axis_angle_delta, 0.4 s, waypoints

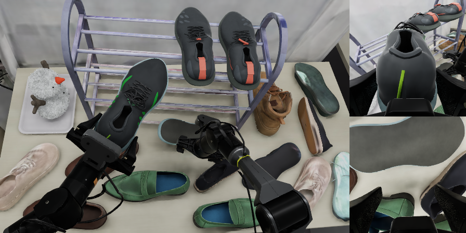R 312 -163 113, 13 12 -98, -27 -95 -15, 99. L 277 76 393, 86 -40 -31, -48 -83 -29, 94. Camera -3 6 1046, 43 -10 -90, -5 -99 9

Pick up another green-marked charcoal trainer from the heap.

right position: 0.0 0.7 0.0; rotation: -0.32 -0.06 0.95 29.1; gripper: 10.0
left position: 0.0 0.0 0.0; gripper: 5.2
